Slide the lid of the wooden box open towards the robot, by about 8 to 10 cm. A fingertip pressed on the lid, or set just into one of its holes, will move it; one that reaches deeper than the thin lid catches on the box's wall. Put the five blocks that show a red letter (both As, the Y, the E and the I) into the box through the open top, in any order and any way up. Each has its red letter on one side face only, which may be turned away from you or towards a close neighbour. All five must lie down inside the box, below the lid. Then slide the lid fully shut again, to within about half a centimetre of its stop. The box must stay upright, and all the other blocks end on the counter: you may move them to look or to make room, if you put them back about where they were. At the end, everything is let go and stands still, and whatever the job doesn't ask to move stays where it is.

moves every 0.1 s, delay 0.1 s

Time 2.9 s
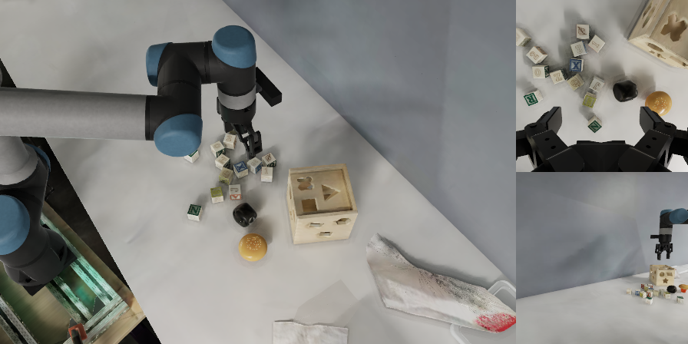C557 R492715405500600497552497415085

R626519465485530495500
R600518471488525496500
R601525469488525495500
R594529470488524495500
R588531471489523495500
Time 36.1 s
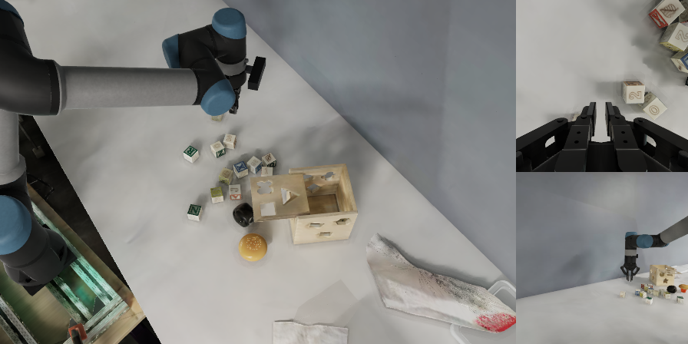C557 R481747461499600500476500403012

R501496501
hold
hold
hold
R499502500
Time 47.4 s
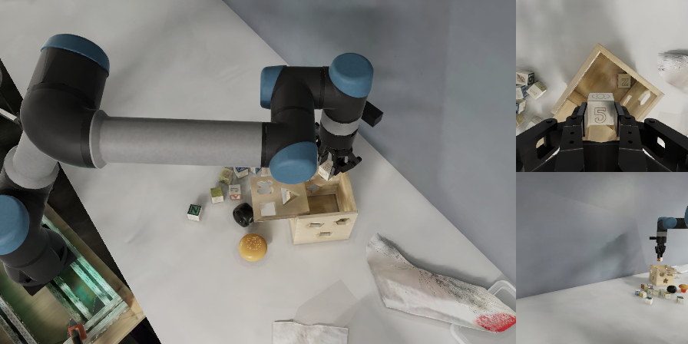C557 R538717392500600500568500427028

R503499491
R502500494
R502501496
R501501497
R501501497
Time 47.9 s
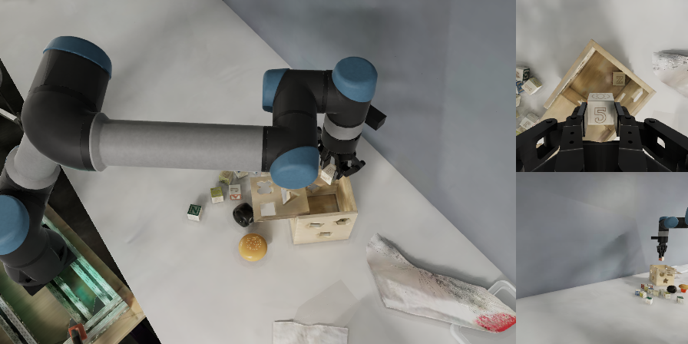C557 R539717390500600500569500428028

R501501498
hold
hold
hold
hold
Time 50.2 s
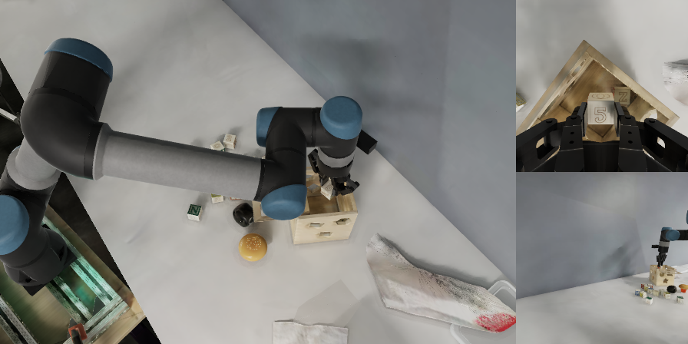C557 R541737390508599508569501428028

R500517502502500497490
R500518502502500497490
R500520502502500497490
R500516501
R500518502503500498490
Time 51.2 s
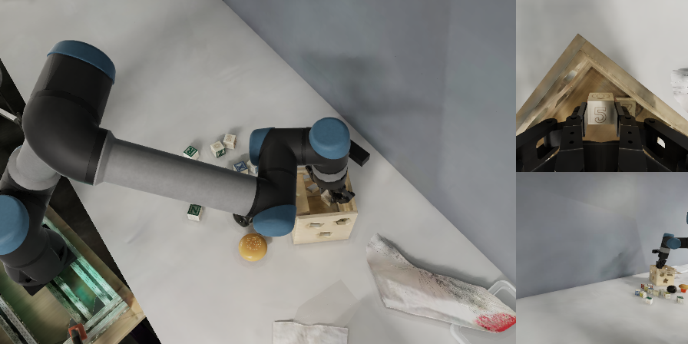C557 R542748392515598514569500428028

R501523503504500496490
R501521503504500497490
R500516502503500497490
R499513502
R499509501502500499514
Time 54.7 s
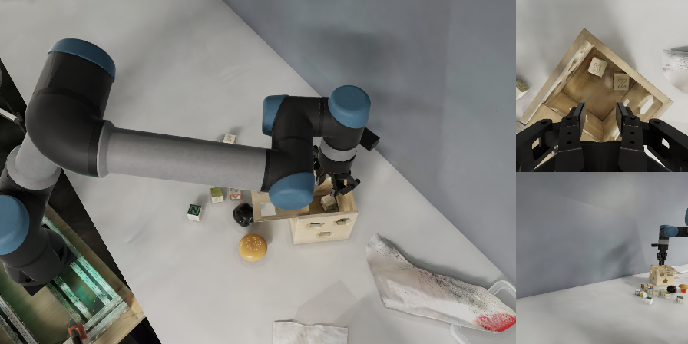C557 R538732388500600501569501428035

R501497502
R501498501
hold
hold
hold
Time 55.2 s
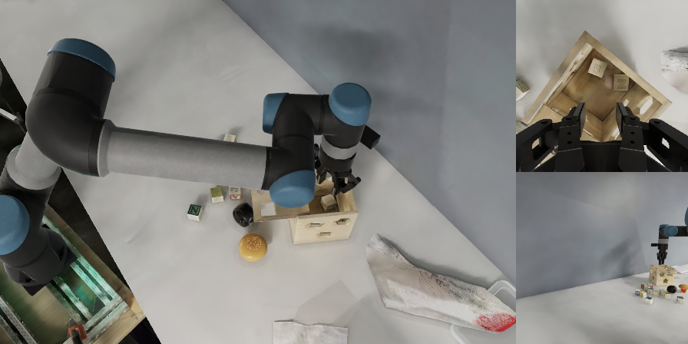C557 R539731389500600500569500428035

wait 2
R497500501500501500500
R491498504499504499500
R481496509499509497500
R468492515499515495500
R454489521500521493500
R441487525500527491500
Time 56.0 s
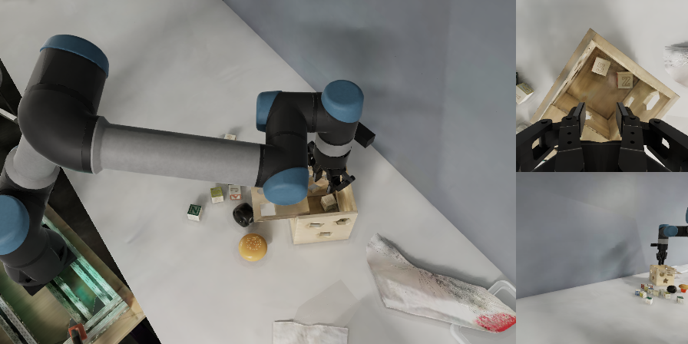C557 R534731391502600499563498422035

R429488528501531490500
R419490529502534489500
R412494528504536488500
R408498526505536488500
R407503523506535488500
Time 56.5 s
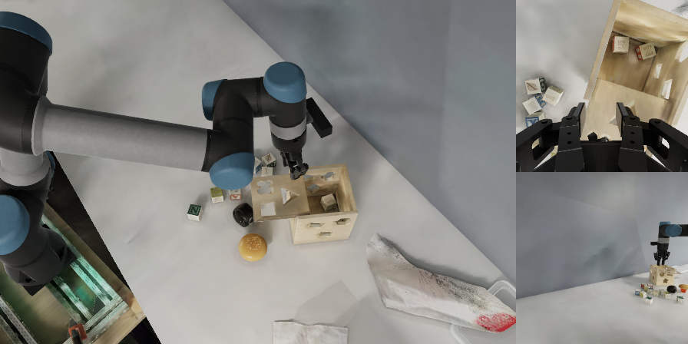C557 R512728400512599499533495406035

R411506520506533489500
R419508516506529490500
R431509513505524492500
R448507509504518494500
R465505505503511496500
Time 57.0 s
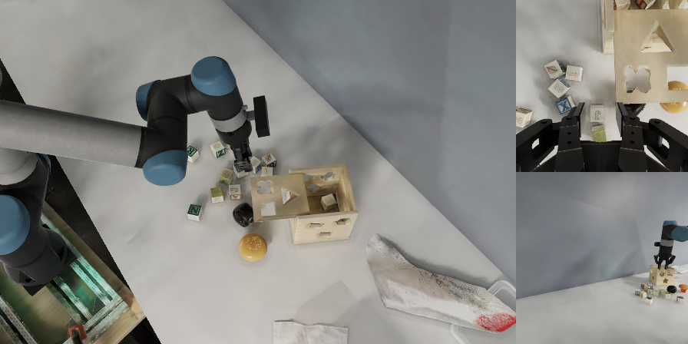C557 R488730405522598499502498400035

R479503503502506498500
R489501501501503499500
R494500501
R496499501
R497499500
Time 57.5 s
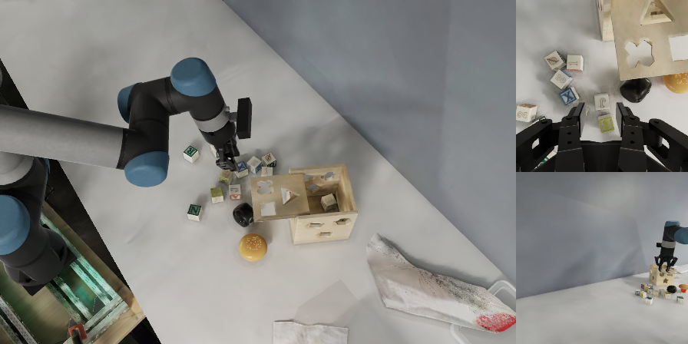C557 R483731406524597499497500400035

R498499500
hold
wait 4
R502517500
R504552499
R502585498
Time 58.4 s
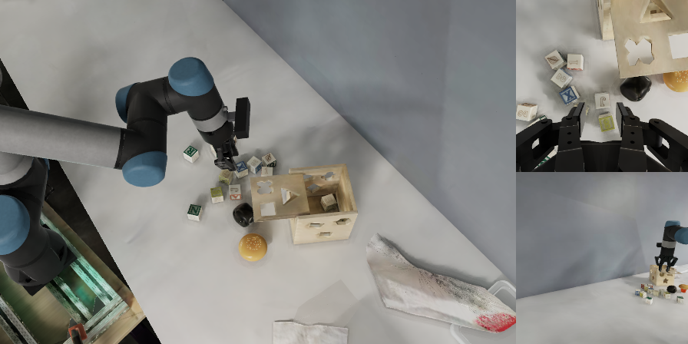C557 R483733406524597499496500400035

R499593497
R497575497
R496551498
R497529498
R498515499
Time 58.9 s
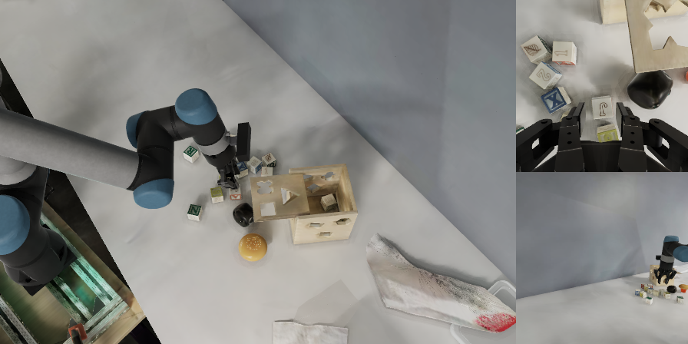C557 R483754406524597499496500400035

R499508499
R500505499
R500503499
R500502499
hold
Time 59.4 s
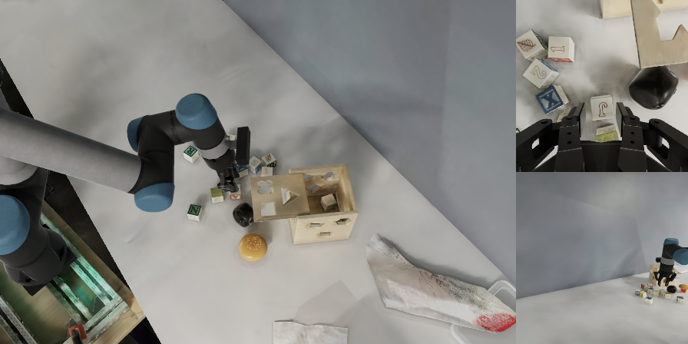C557 R483756405524597499496500400035

hold
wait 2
R500505500500501497509
R500511500500502495509
R500517500500504493509
R500521500499505492509
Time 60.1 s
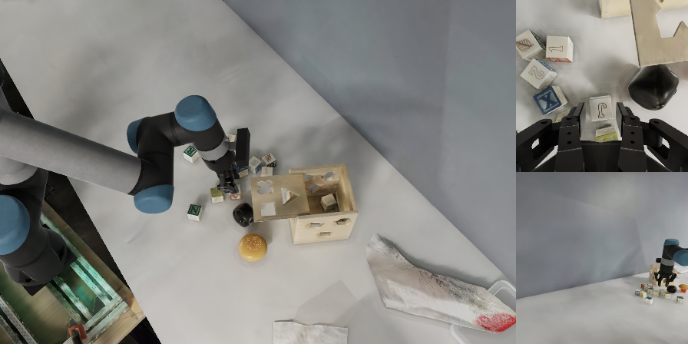C557 R483758405526597499496500400043

R500522500499505491500
R500521500499505492500
R500520500499504492500
R499514501500503494500
R499509501500502496500
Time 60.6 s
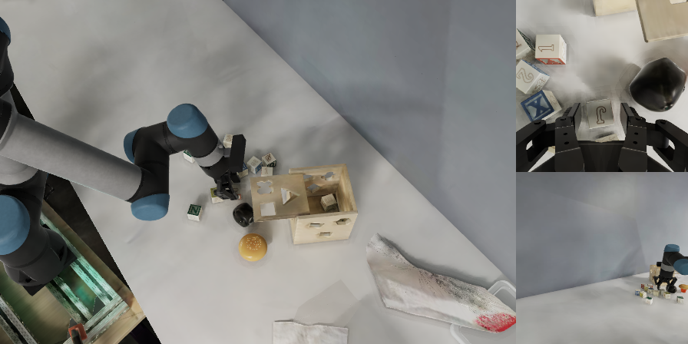C557 R483764405534594496491500400044

R499505501
R499503501
R499501501500501500468
R500499501500500500468
R500499501500500500468
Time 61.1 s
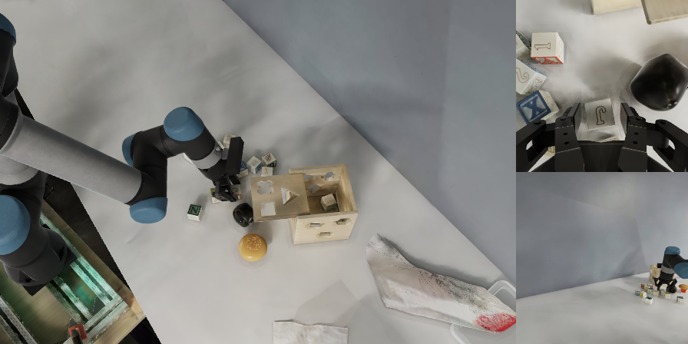C557 R483765405536593496489500401043

hold
R500499501500500500483
R500499501500500500484
R500493501500500500484
R500487501500500500484
R500481500
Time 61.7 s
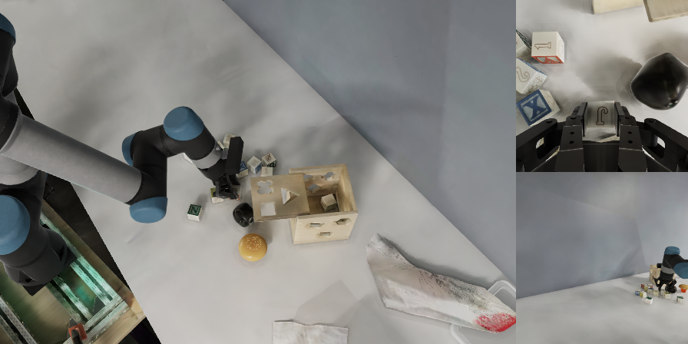C557 R482765405535594496489500401028

R501476500
R502474500
R502472500
R502472500
R502471500
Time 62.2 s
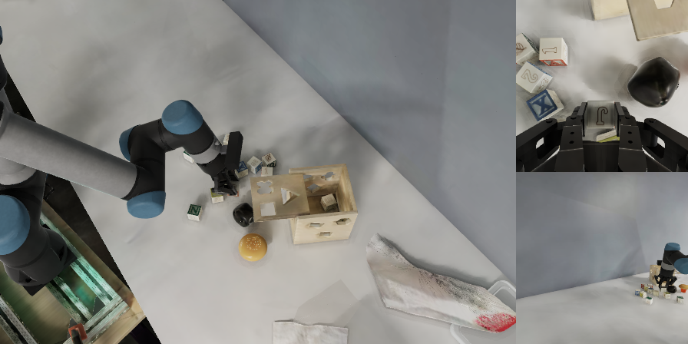C557 R482759405535594496489500401028

R502475500
R503475500
R503475500
R503474500
R502472500
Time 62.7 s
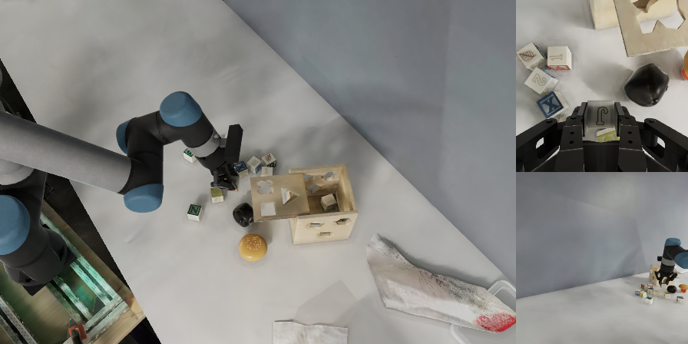C557 R482752405535594496489500401028

R502471500
R502471500
R502471500
R502471500
R502475500
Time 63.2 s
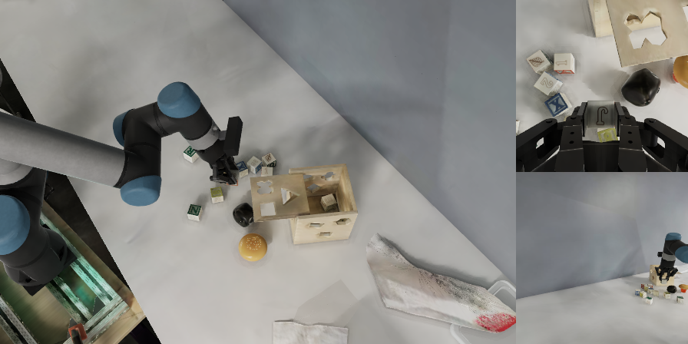C557 R482745405535594496489500401028

R502475500
R502474500
R502473500
R502472500
R502471500
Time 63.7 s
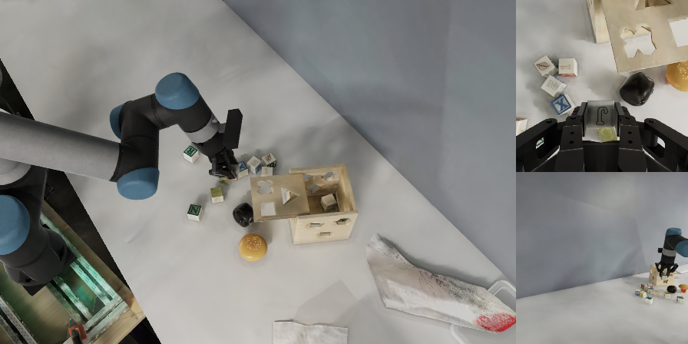C557 R482738405535594496489500401028

R502471500
R501471500
R501471500
R501475500
R501479500
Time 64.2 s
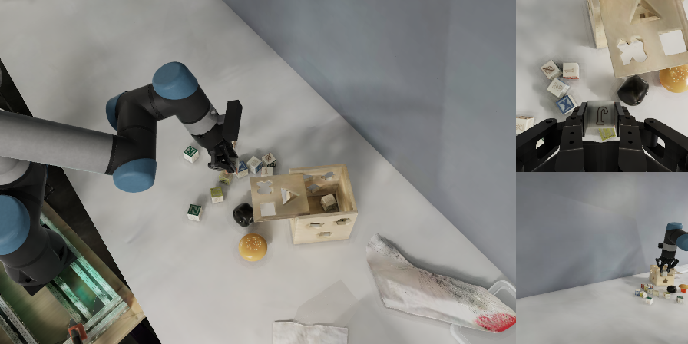C557 R482731405535594496489500401028

R502482500
R502486500
R502490500
R501492500
R501494500
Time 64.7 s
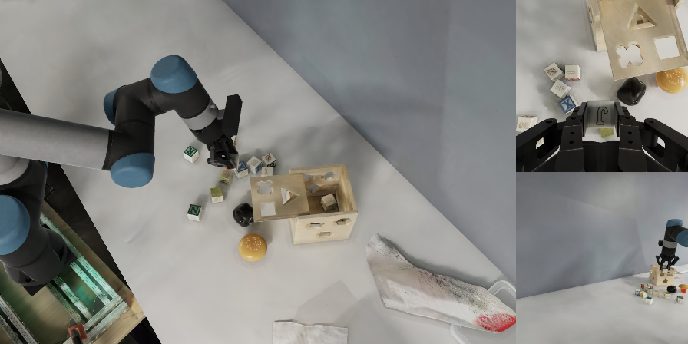C557 R482728405535594496489500401028

R501495500
R501495500
R502496500
R501497500
R501498500
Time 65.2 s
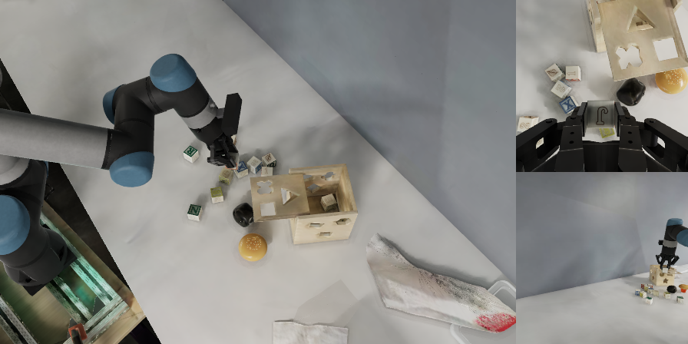C557 R483727405535593496489500401028

hold
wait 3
R503500500499499501490
R513498498498496503490
R527495497496491505490
R545493494495484508490
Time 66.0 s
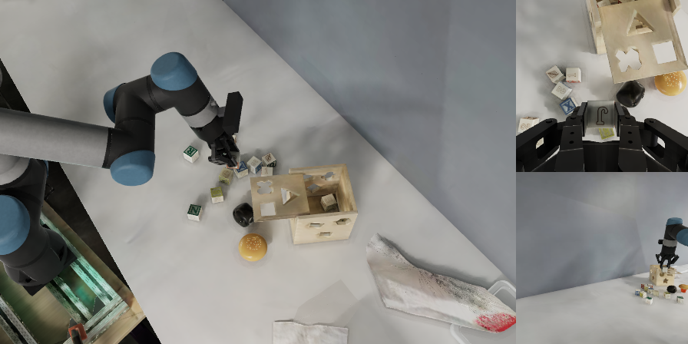C557 R484726405535594496491499400028

R561491490493478511490
R575491486492473514490
R585493482492468516490
R590496478493465517490
R591499475494463518490
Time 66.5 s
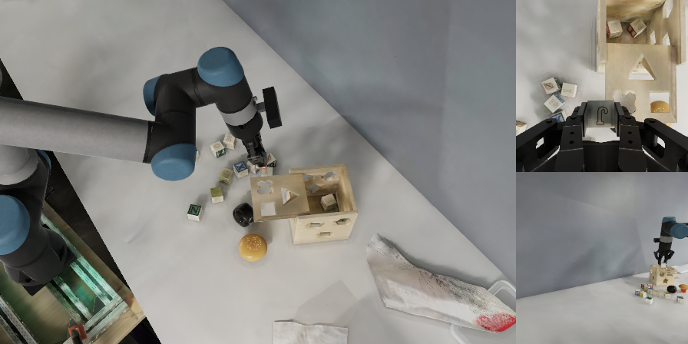C557 R505722402524597496518492402028

R589504472496462518490
R582508471497463517490
R573511471499466516490
R562513472500469514490
R549514476501475512490
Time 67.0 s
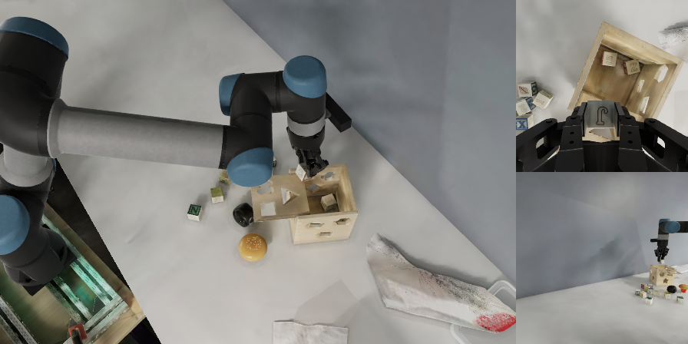C557 R530723394507600498554494416028

R535512481501481509490
R522510487501488506490
R513508492501493504490
R507506495501496502490
R503505497
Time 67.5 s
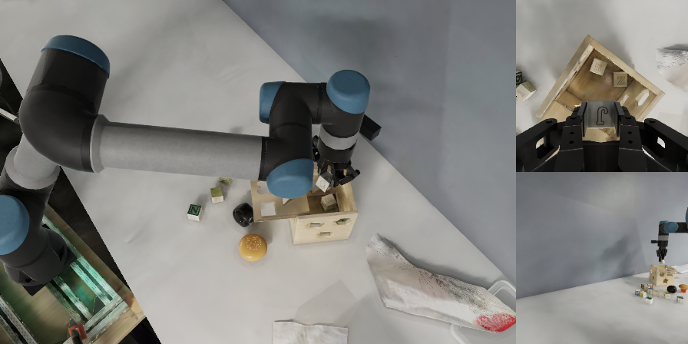C557 R538725389501600500567499426028

R502505498
R501505498
R501504499
R501503499
hold
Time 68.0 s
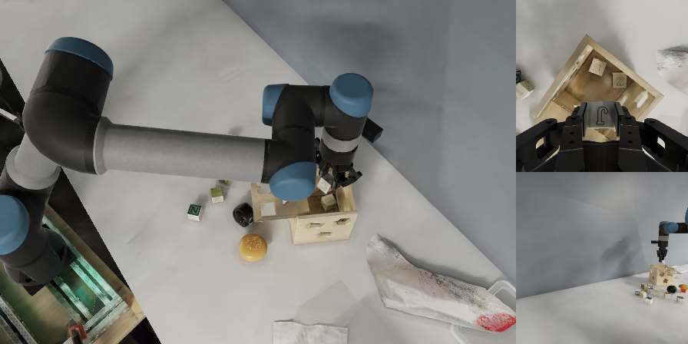C557 R539726389500600500568500427028

hold
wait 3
R499505500
R499511500
R499517500
R499522500
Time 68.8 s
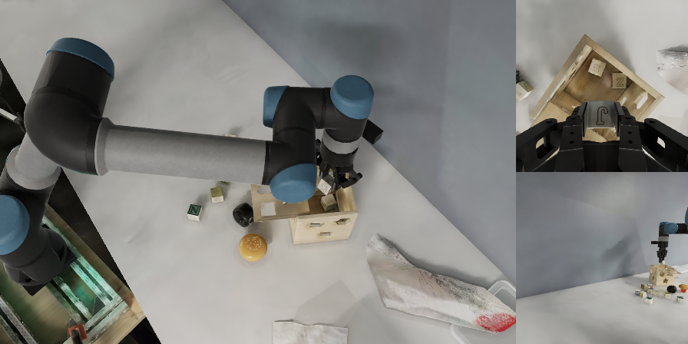C557 R539727389500600500568500427028

R499524500
R499526500
R499527500
R499528500
R498524500
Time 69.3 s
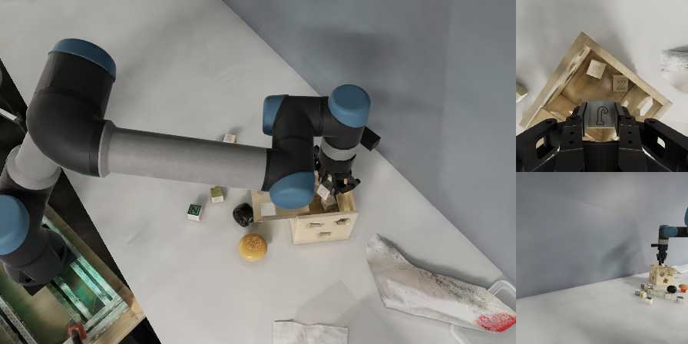C557 R539734389500600500568500427028

R498524500
R498524500
R498525500
R498526500
R498527500
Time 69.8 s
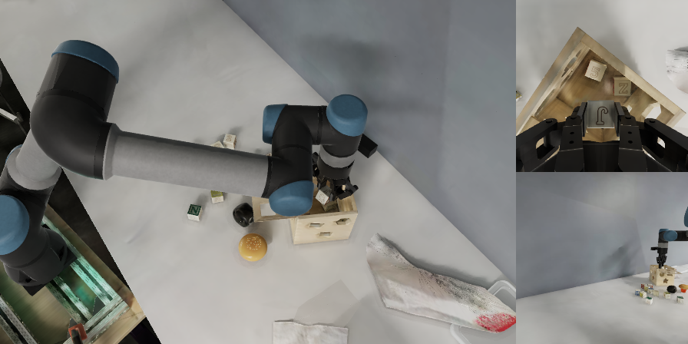C557 R539740389500600500568500427028

R498528500
R498528500
R498528500
R498524500
R498524500
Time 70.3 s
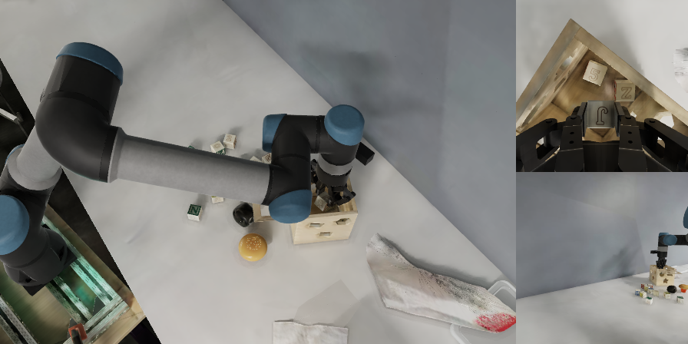C557 R539748389500600500568500427028

R498524500
R498522500
R498520500
R498519500
R498515500
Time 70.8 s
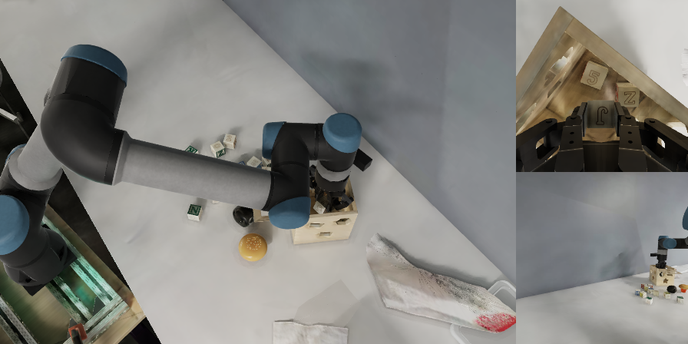C557 R539753389500600500568500427028

R498512500
R498509500500500501514
R498507500500500501507
R498505500500500501507
R498504500500500500507
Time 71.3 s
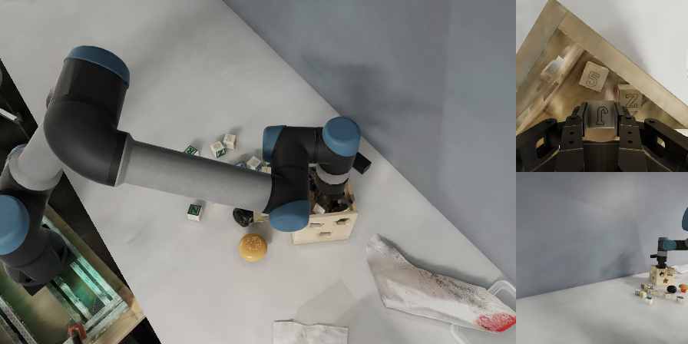C557 R539756389500600500568500427034

R498503500
R498502500
R499495500
R500487500
R500480500
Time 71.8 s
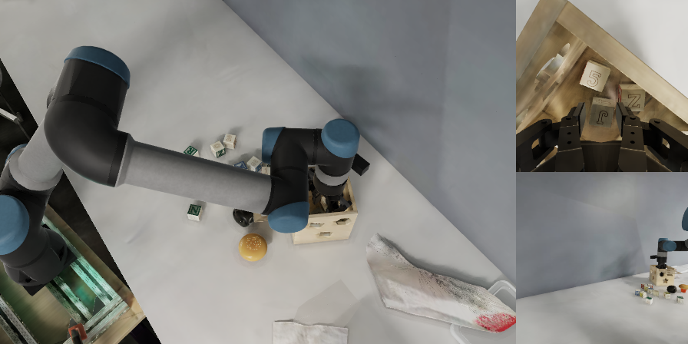C557 R538757389500600500568500427035

R501475500
R502471500
R502469500
R502467500
R502466500
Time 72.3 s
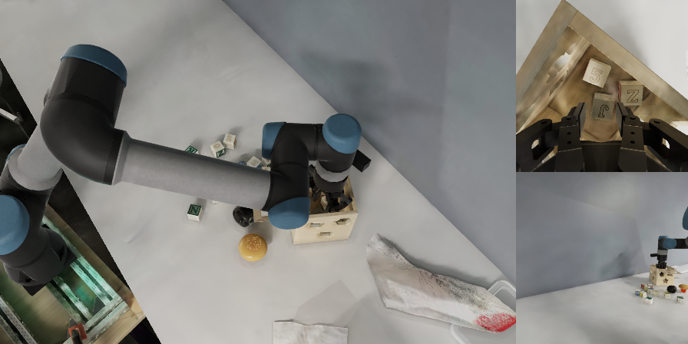C557 R538752389499600500568501427035

R502470500
R502470500
R502470500
R503469500
R503468500
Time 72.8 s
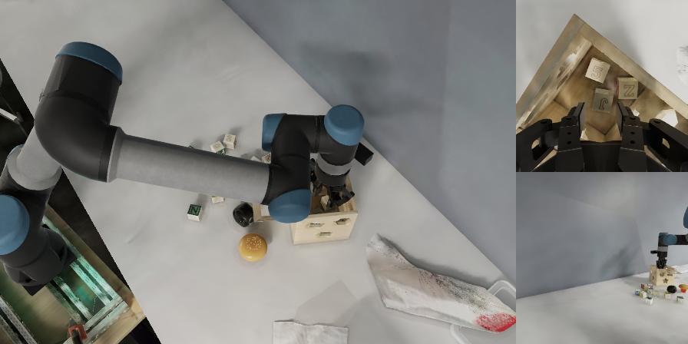C557 R538745389499600500568501427035

R503467500
R502466500
R502466500
R502466500
R502470500
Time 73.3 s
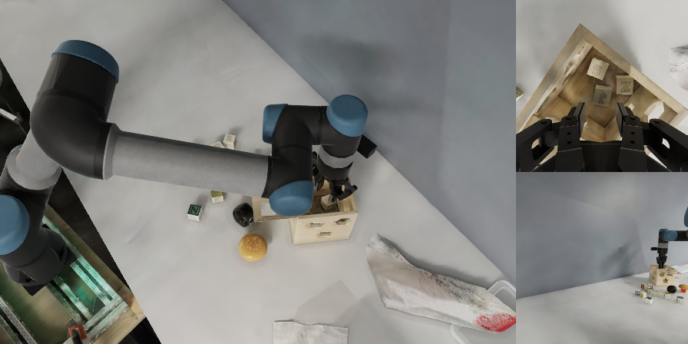C557 R538738389499600500568501427035

R502475500
R501480500
R501484500
R501487500
R502489500
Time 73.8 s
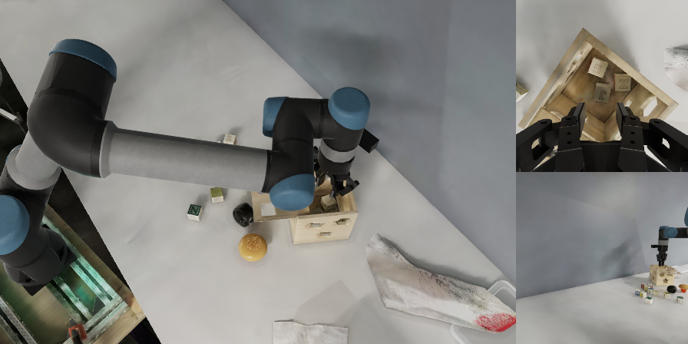C557 R538734389499600500568501427035

R502490500
R502490500
R501491500
R501493500
R500496500
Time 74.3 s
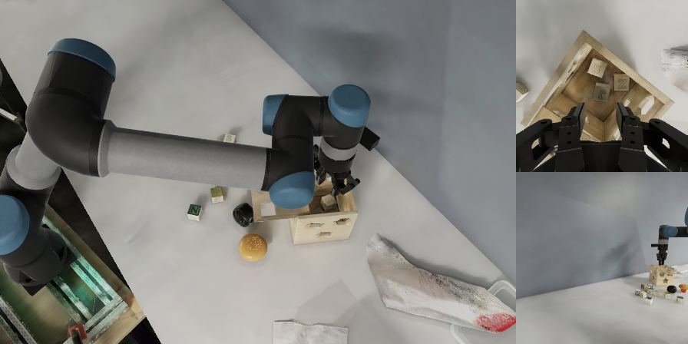C557 R539732389500600500568500427035

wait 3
R500503500
R500503500
R500503500
R500502500
R500502500
R500503500
R500502500
R496502505500497501500
R484501517500490501500
R467500534500478501500
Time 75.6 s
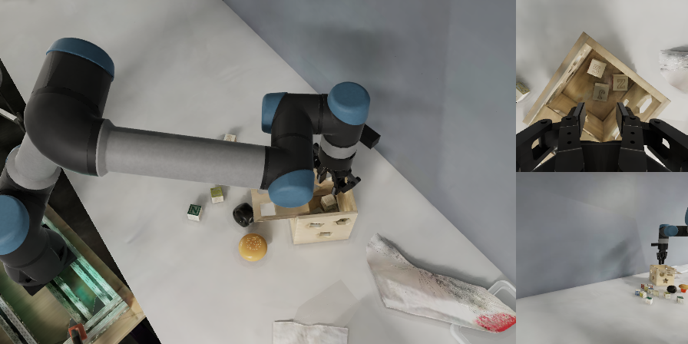C557 R538731389500600500569500427035

R448498552500466500500
R430497565500455500500
R418497571500449500500
R413499569500447499500
R417500561500451499500
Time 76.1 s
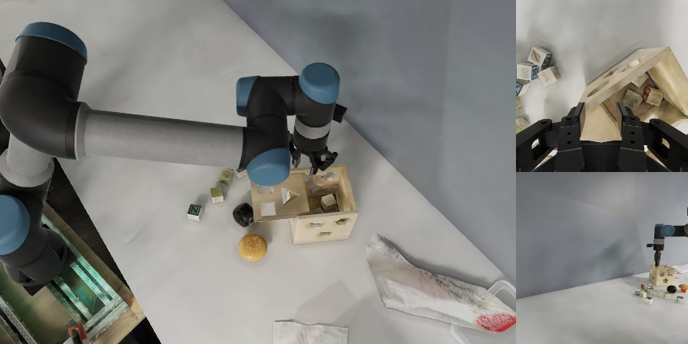C557 R520732406499600500592501460035

R433500546500461499500
R454499531500474499500
R472498518500485499500
R485498510500492500500
R492498505500496500500
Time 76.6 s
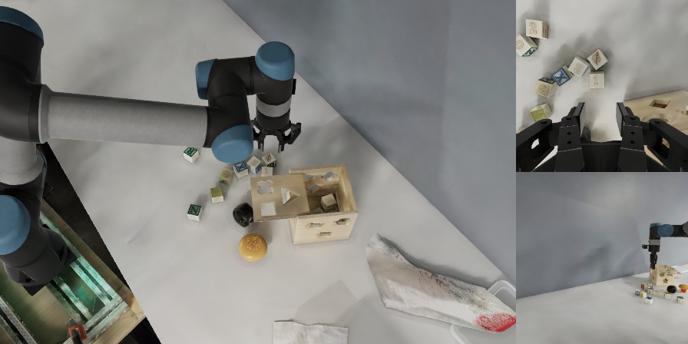C557 R505732417500600500600500491035

R496497503
R497497502
R498497502
R499498501
hold
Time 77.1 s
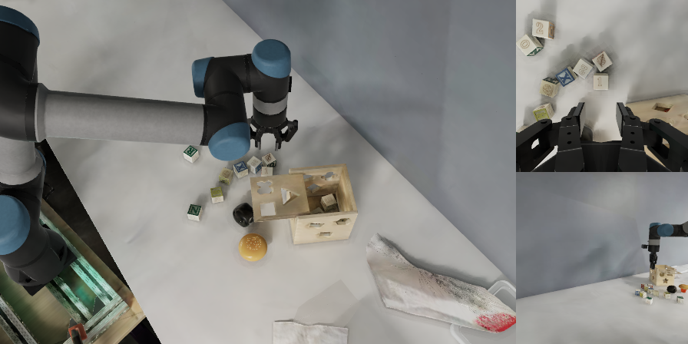C557 R504732418500600500600500493035

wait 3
R502516500
R503549500
R502581500
R500590500
R498574499
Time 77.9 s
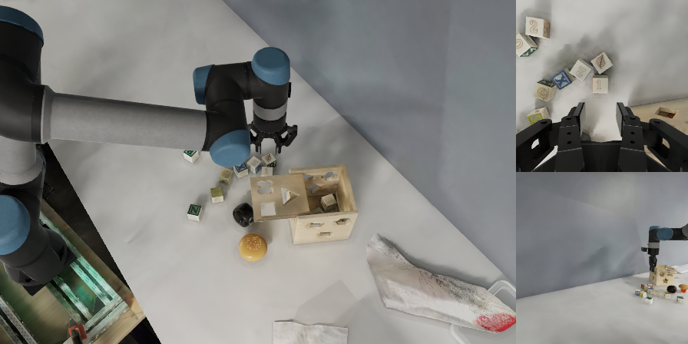C557 R504743418500600500600500493035

R498551499
R498530499
R499516499
R499510500
R500507500
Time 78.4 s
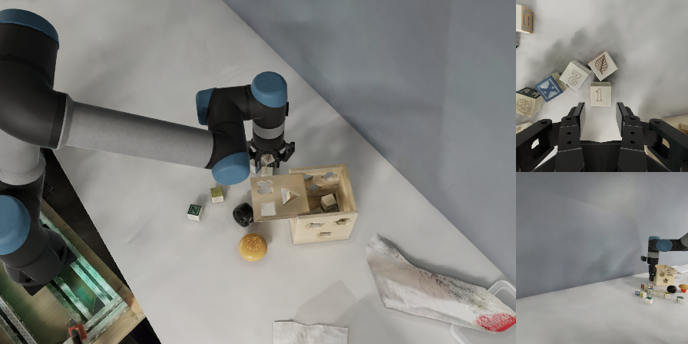C557 R504754418500600500600500493035

R500505500
R500503500
hold
hold
hold
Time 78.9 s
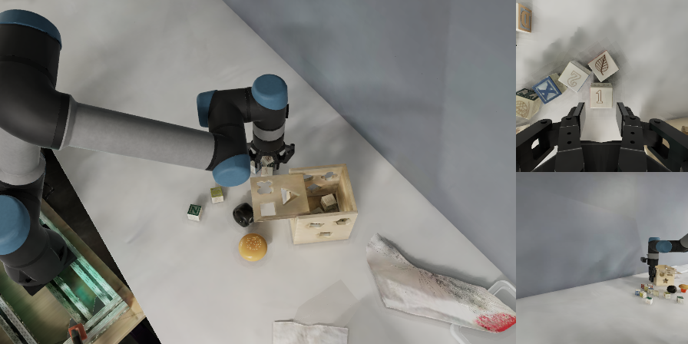C557 R504756418500600500600500493035

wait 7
R501504500
R501510500500501499500
R501516500
R500522500500502500500
R499523500
R499523500
